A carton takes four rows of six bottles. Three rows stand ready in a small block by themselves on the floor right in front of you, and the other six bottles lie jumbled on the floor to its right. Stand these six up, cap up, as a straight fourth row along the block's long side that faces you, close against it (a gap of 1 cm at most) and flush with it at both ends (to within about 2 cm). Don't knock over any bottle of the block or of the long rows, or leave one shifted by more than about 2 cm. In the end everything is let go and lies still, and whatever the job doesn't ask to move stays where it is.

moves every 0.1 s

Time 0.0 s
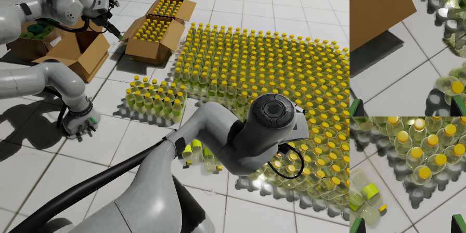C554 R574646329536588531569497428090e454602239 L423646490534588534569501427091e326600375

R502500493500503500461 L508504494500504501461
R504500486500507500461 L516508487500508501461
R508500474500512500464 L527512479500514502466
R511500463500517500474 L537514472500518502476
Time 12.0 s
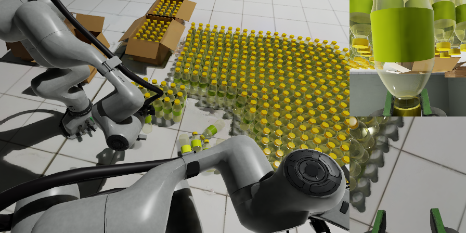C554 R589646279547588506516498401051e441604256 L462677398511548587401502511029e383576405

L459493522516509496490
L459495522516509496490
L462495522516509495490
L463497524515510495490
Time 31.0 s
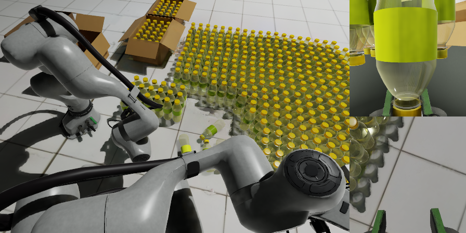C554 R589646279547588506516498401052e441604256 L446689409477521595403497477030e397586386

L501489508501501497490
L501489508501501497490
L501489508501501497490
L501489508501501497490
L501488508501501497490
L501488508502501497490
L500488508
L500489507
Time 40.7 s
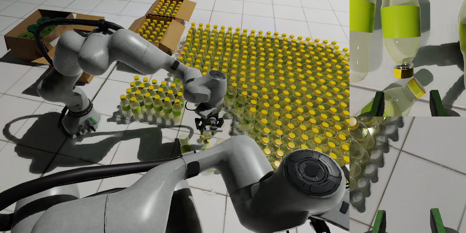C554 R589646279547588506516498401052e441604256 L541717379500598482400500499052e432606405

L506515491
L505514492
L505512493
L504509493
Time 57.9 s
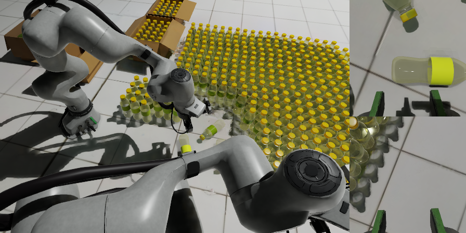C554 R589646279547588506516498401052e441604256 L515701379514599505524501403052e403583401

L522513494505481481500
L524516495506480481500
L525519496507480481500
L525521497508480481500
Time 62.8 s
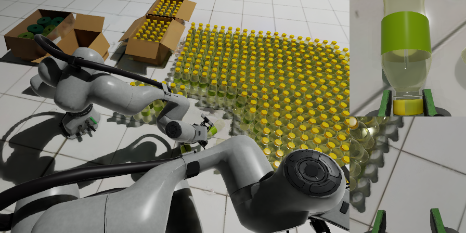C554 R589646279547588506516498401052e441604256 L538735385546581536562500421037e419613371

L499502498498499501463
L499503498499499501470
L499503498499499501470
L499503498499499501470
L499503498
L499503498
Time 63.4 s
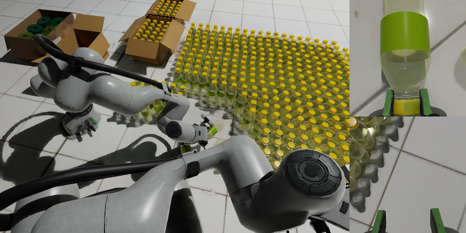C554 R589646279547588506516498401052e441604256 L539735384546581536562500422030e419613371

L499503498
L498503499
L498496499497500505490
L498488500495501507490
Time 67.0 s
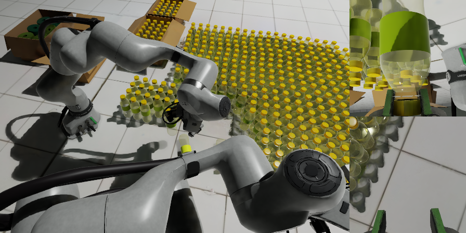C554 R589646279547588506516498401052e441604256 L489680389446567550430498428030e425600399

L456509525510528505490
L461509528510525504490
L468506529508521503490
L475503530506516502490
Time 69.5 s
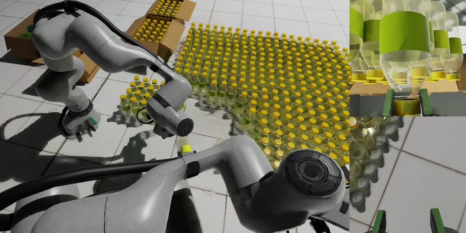C554 R589646279547588506516498401052e441604256 L473689402461558572412500452030e411588401

hold
hold
hold
hold
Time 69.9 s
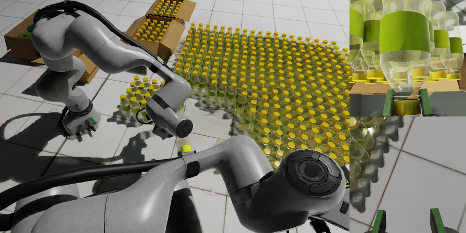C554 R589646279547588506516498401052e441604256 L473689402462557572412500453030e411588400

hold
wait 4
L498505514
L495510528499500500490
L494510530
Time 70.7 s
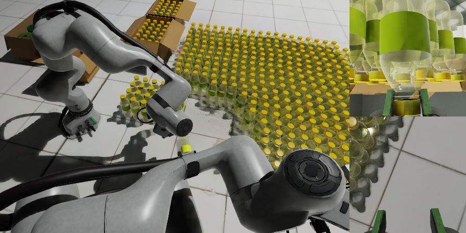C554 R589646279547588506516498401052e441604256 L473690405462557573411500453030e410588401

L491512534
L490513534497499500490
L490514529
L491515524
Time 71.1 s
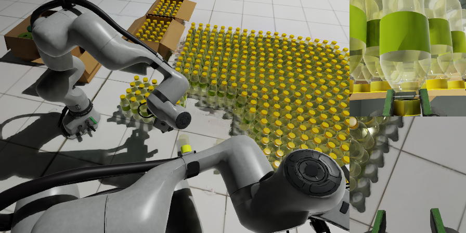C554 R589646279547588506516497401052e441604256 L472695414461558572412499453030e410587404

L492514516
L494515509
L496513504
L497512503
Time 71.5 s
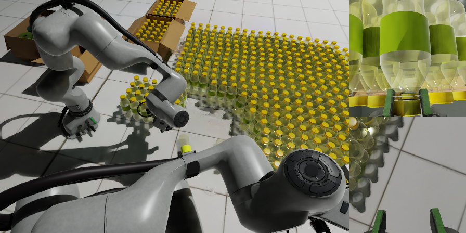C554 R589646279547588506516497401052e441604256 L470699417461559571412498453030e410586405

L499510503
L499509503
L500507502501499499522
L500506502501499499522
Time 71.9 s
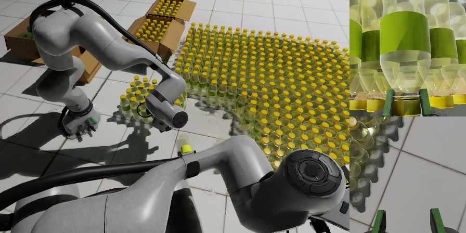C554 R589646279547588506516497401052e441604256 L470700417462559571411498454030e410586405

L500506502501499499522
L499506501500498499513
L498507500
L498507500
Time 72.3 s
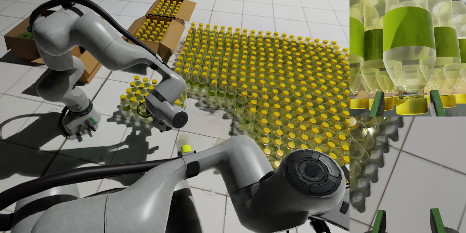C554 R589646279547588506516497401052e441604256 L471700417462559572411498455052e410586405

L498507500
L498507500
L498507500
L498507500
L498507499
L499505498
L501495493
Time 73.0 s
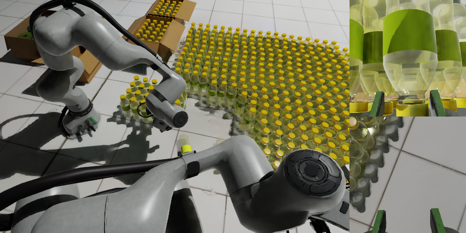C554 R589646279547588506516497401052e441604256 L470701418462559571412499453052e410587405

L504485489
L512472477
L519460467499500499500
L522459460495501498500
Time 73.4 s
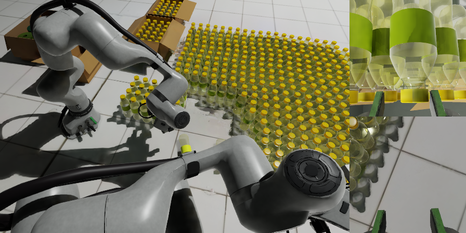C554 R589646279547588506516497401052e441604256 L473697414464560571411501454052e410587405

L523463455491502497500
L519470460490503498500
L519475461488505498500
L520480460485506498500
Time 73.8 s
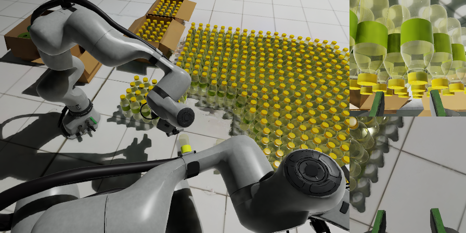C554 R589646279547588506516497401052e441604256 L482689401470569566410502457052e408586404

L519484461485506497500
L522488459483507496500
L523490457482507496500
L522492460483507496500
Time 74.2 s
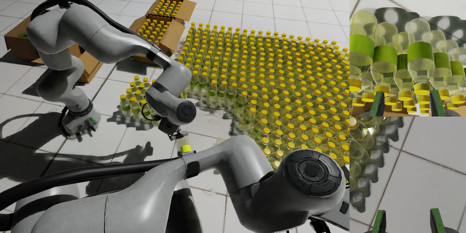C554 R589646279547588506516497401052e441604256 L489687390479580556407502462052e407585404

L523494459483507496500
L524496458482507497500
L522497461483507497500
L523500461483507497500
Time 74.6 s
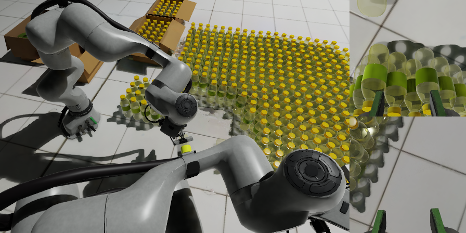C554 R589646279547588506516497401052e441604256 L496687379487589544405502468052e407585404

L525503460482508497500
L523504462483507498500
L524508461482508499500
L526512459482508499500
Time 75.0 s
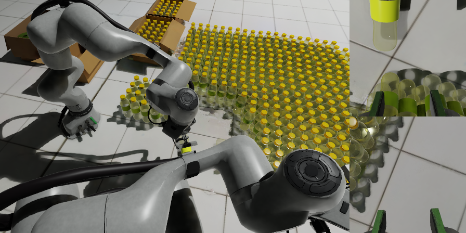C554 R589646279547588506516497401052e441604256 L502688368495595529403503474052e408585404

L525514461483508499500
L525519461482508499500
L524523461482508499500
L522522465483507499500
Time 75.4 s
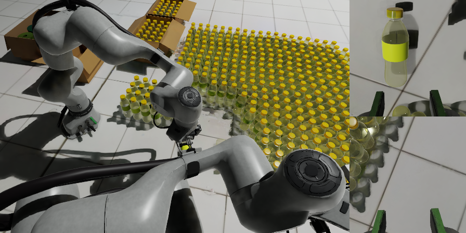C554 R589646279547588506516497401052e441604256 L508693359499599515402502480052e411587405

L520528468486506500500
L518531472489505501500
L516531474491504501500
L512524479493504501500
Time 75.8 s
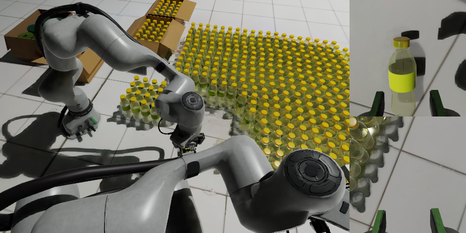C554 R589646279547588506516497401052e441604256 L514703351501600503401502484052e417591404

L510521483495503501500
L508517488497502501500
L506515490498502502500
L506514491
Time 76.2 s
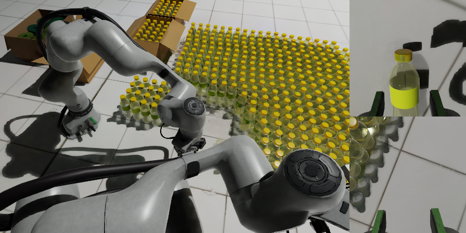C554 R589646279547588506516497401052e441604256 L515709349501600501401501484052e420594404

L506513491
L506512492
L505511493
L504510494
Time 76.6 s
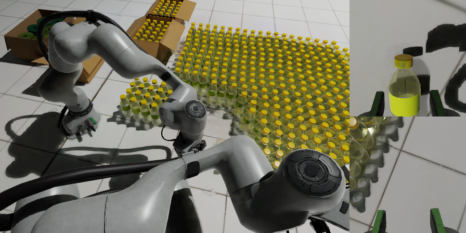C554 R589646279547588506516497401052e441604256 L515712348500600500401500484052e422596403

L504510494
L504508495
L504505495
L504503495
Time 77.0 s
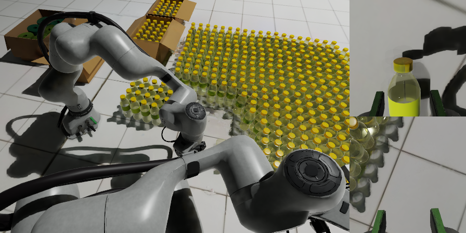C554 R589646279547588506516497401052e441604256 L515714348500600500401500484052e423597403

L504501496
L504501496
L504501496
L504501496
L504501496
L503501496
L502501497
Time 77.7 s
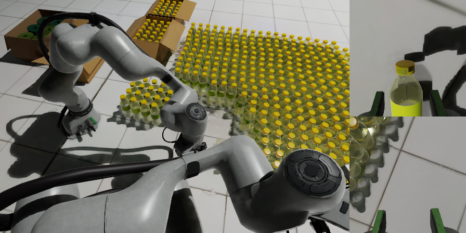C554 R589646279547588506516497401052e441604256 L516714346500600499401500486052e424598403

hold
hold
L500500504
L500499505
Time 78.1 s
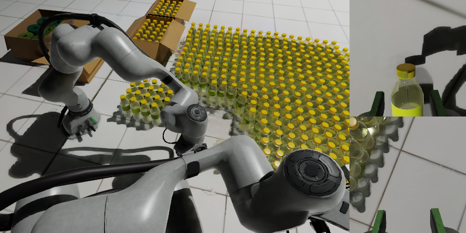C554 R589646279547588506516497401052e441604256 L517715346500600499401500486052e424598402

L499499504
L498499503
L498499503
L498499503
L498514504
L499529505502499500500
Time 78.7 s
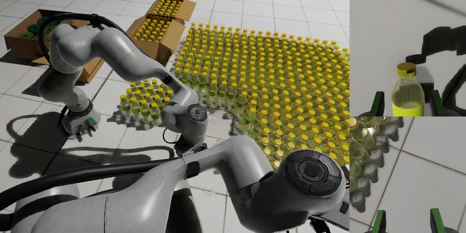C554 R589646279547588506516497401052e441604256 L517716346500600500401500486052e425599402

L499538505
L500546503
L500549501
L500536500500497499500
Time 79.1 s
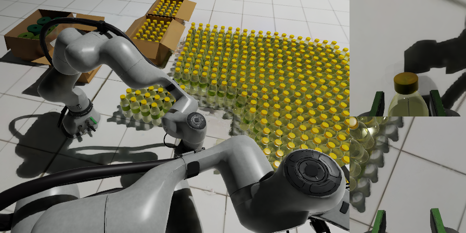C554 R589646279547588506516497401052e441604256 L516728348499600501401499487052e429604401

L500528499500497498500
L502521499500497498500
L502513499500497498500
L502509499500497498500
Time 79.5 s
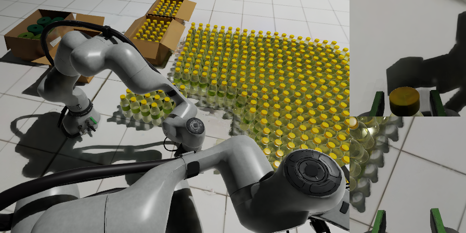C554 R589646279547588506516497401052e441604256 L516736348499600501401499487052e431607400

L503505499500497498460
L503502499500497498460
L502500499500498498460
L502500499500498498463
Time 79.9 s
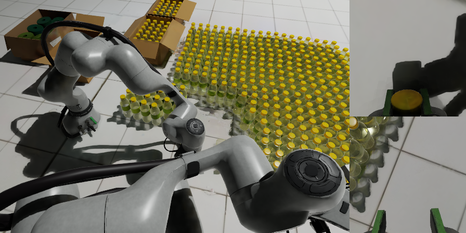C554 R589646279547588506516497401052e441604256 L516736348499600501401499487030e431608400

L502500499500498498470
L501500499500498498470
L502500499500498498470
hold
L501500499500498498490
L501500499500498498490
L501500499500497498490
L506497499500494498490
L511494499500490498490
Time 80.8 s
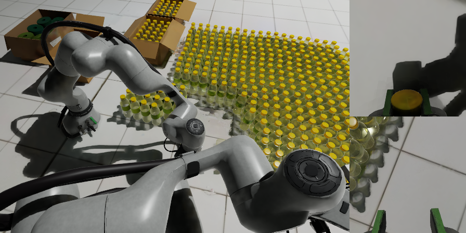C554 R589646279547588506516497401052e441604256 L517736348499600501401499485030e432608400

L522488501499483498490
L529482502498478499490
L534478504496474499490
L534475505495472500490
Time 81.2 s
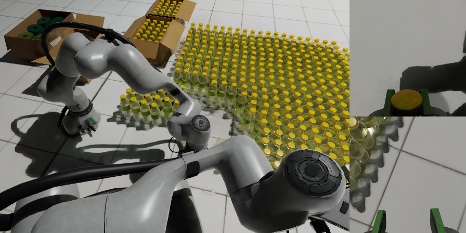C554 R589646279547588506516497401052e441604256 L524734349502600499404502471030e433609400

L531472507494470499490
L529470507493470499490
L525467509493470498490
L522464510492470497490
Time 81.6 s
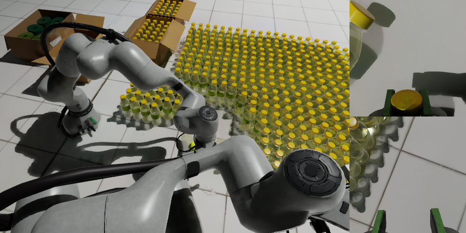C554 R589646279547588506516497401052e441604256 L535726351506600495418502443030e433610401

L517460513491470496490
L514456515491470495490
L508453517491470493490
L502453520491470492490
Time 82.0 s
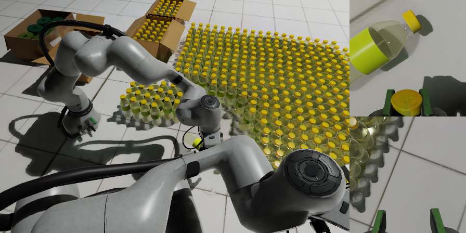C554 R589646279547588506516497401052e441604256 L542717354515598490436502423030e431607402

L494453522491470491490
L488454524491471490490
L482454525492471489490
L477454526493471488490
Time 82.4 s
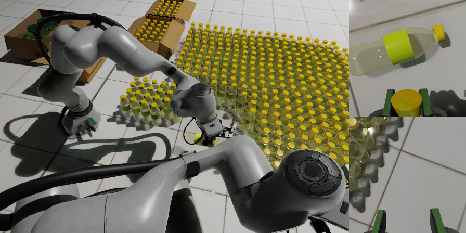C554 R589646279547588506516497401052e441604256 L545706360528595489458502409030e425599404

L471454525493472488490
L466454525494472487490
L462455525495473486490
L460457525496474486490
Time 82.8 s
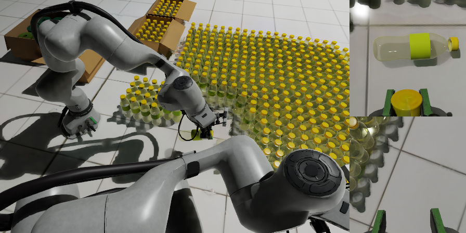C554 R589646279547588506516497401052e441604256 L541696367543590495483503402030e414589404

L457459523496475486490
L456462521495477486490
L455465519495478487490
L455468517495480487490
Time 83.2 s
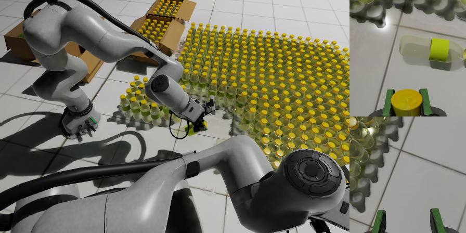C554 R589646279547588506516497401052e441604256 L533687373556583507505506400030e402582404

L454470517495480487490
L452472518496480487490
L450475523497478487490
L450476527499477486490
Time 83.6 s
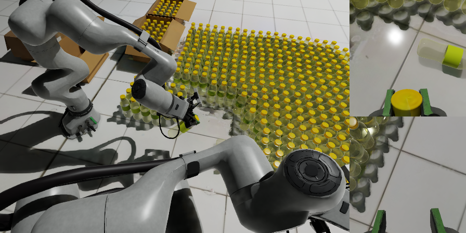C554 R589646279547588506516497401052e441604256 L523681378564575519524504403030e392578409

L451479530500477484490
L453483531501477483490
L455486528503477483490
L458489526504477483490
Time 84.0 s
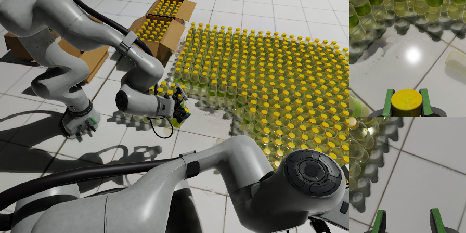C554 R589646279547588506516497401052e441604256 L514679387567565536544504410030e385575414

L462491522506478483490
L465492520507478482490
L468494517508479483490
L471496515509479483490
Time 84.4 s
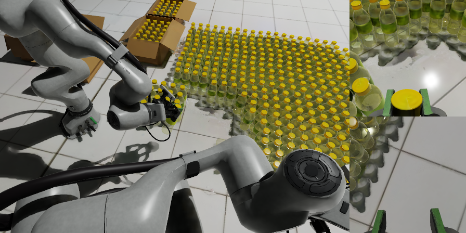C554 R589646279547588506516497401052e441604256 L504678394565548559566503425030e383575411

L474499512511479484490
L475503509512478485490
L477507505513478486490
L481508501514478487490
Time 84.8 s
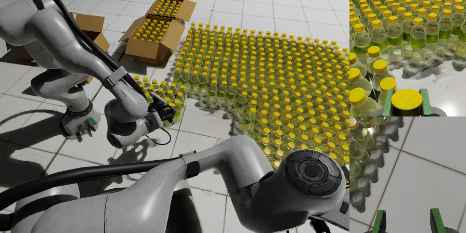C554 R589646279547588506516497401052e441604256 L496679398557531576580502440030e388578402

L484510499515478488490
L486512497515477488490
L488513496515478489490
L490512496514480491490
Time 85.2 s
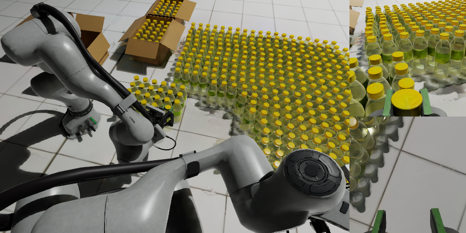C554 R589646279547588506516497401052e441604256 L492683398542513590590502457030e398586387

L492510496512484493490
L493508498509488494490
L493505500506490495490
L492502503504492496490
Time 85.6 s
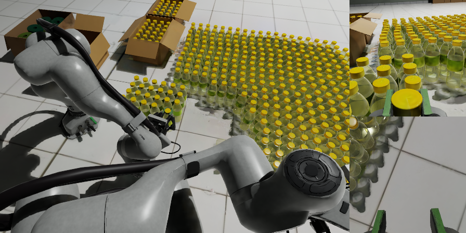C554 R589646279547588506516497401052e441604256 L492688397533503594594502466030e405595378

L492499503502494496490
L492497505501495497490
L492497506500496497490
L492496506500496498490
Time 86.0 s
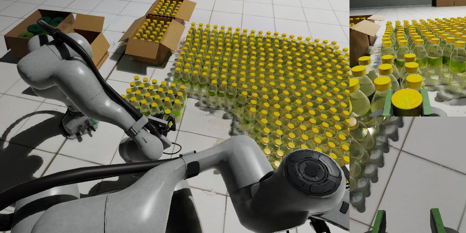C554 R589646279547588506516497401052e441604256 L492689397532501595595502468030e406597376

L492496506500496498490
L492495505500496498490
L492495505500497498490
L492495504500497498490
L492495504500497498490
L492495504500497498490
L493495504500497498490
L493495504500497498490
L494496504500497498490
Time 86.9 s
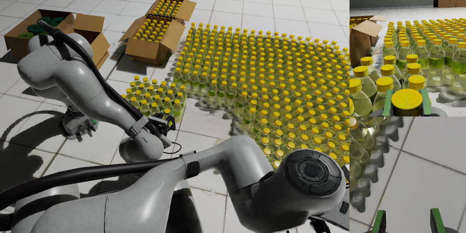C554 R589646279547588506516497401052e441604256 L491689398531500595595502469030e406597376

L494496503500497498490
L494496503
L495497503
L495497502
L495497502
L496497502
L496497502
L496497502
L495497503
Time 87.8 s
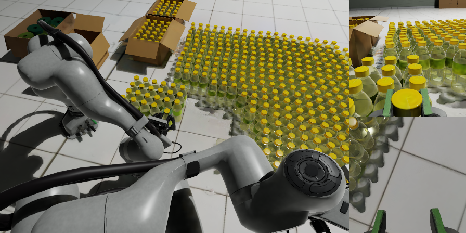C554 R589646279547588506516497401052e441604256 L491688398530500595595501470030e406597376

L495497503
L496498502
L497498502
L497498502
L497498502
L497498502
L497498501
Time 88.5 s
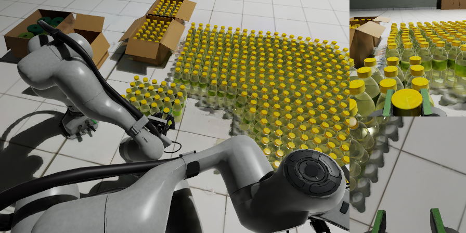C554 R589646279547588506516497401052e441604256 L490688399529499596596500471030e406597376

L498499501
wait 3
L498502508498501501490
L496505516
L494508523497501502490
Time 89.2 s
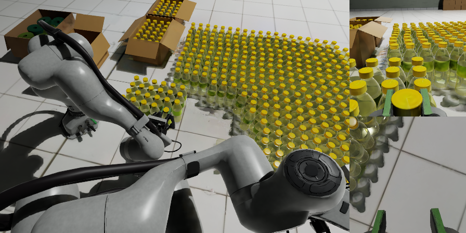C554 R589646279547588506516497401052e441604256 L489688401527499596596500473030e407597377

L493510528497502502490
L493515532496503502490
L493518535495504502490
L495519531495505502490
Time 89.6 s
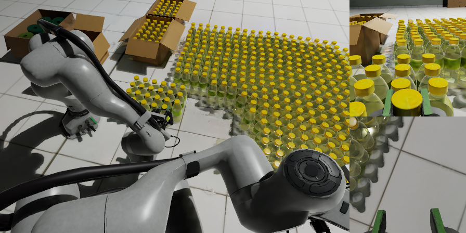C554 R589646279547588506516497401052e441604256 L487692408526500597597500474030e408596379

L497519526496505502490
L499518517497505502490
L501518510497505501490
L503517505498505501490
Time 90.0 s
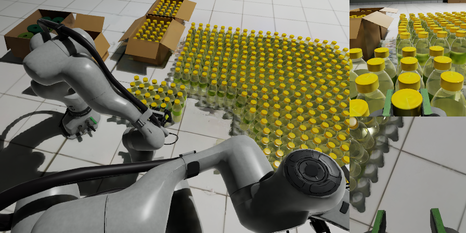C554 R589646279547588506516497401052e441604256 L485697414526503597597500474030e409596380

L504517503499505501490e499504492
L504516502499505501490e498505491
L504514502500504501490
L503510501500504501522
